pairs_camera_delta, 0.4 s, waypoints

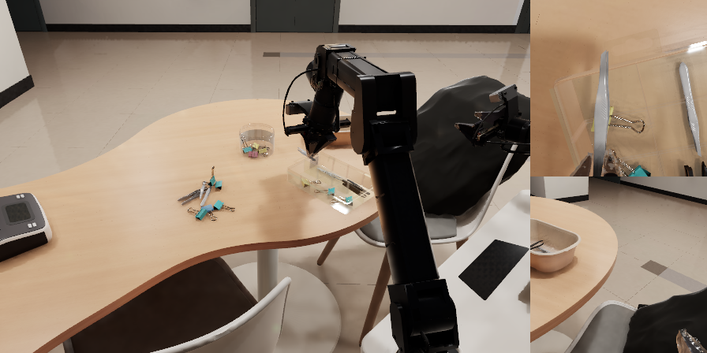R 525 -143 1037, -59 -32 75, 80 -37 47, 88. L 110 -56 973, -17 74 66, 90 -15 40, 7. Camera 565, 0 -85 -53

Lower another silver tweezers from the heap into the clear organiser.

R: rotation rx=+0.0 ry=+0.0 rz=+0.1 | L: position x=+43 y=+0 z=+14 rotation rx=+0.2 ry=-11.2 rz=-4.3 grip=-7
